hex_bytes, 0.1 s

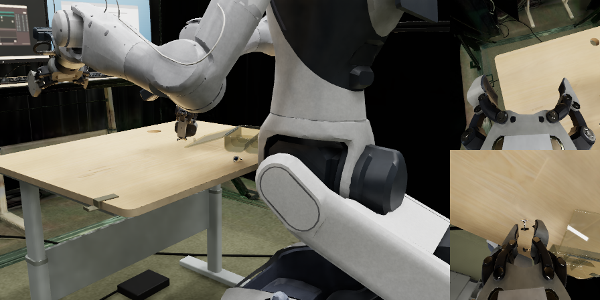R -112 249 1186, -18 98 -7, 14 9 99, 15. L -420 126 1154, -48 58 66, 80 -1 59, 126. Camera 316, 0 24 97, 100 0 0

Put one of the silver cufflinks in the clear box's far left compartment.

70D8DD795800800800FFF800800800800800800000
